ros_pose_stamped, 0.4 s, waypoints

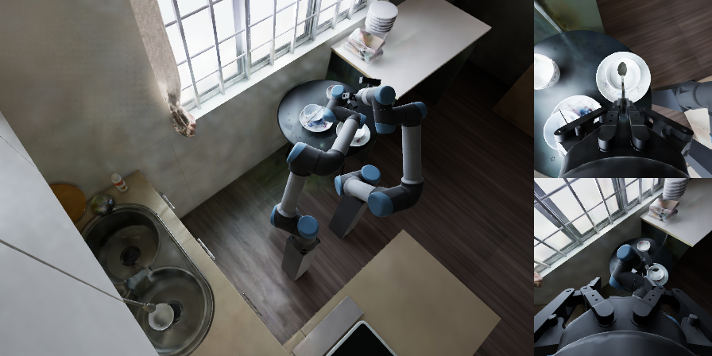R 245 -205 647, 61 -24 -75, -58 -78 -22, 85. L 347 -375 251, -14 -30 -94, -92 40 1, 9. Camera -342 863 1886, 36 -33 -87, -65 -76 2
right_pose: {position: {x: 0.2452, y: -0.2050, z: 0.6465}, orientation: {x: 0.875, y: -0.330, z: 0.353, w: 0.006}}
right_gripper: {position: 0.0849}
left_pose: {position: {x: 0.3466, y: -0.3750, z: 0.2510}, orientation: {x: 0.541, y: -0.824, z: 0.090, w: 0.143}}
left_gripper: {position: 0.0090}

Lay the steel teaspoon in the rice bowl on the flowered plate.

right_pose: {position: {x: 0.2452, y: -0.2051, z: 0.6466}, orientation: {x: 0.875, y: -0.330, z: 0.354, w: 0.006}}
left_pose: {position: {x: 0.3429, y: -0.3869, z: 0.2043}, orientation: {x: 0.536, y: -0.828, z: 0.088, w: 0.143}}
left_gripper: {position: 0.0000}
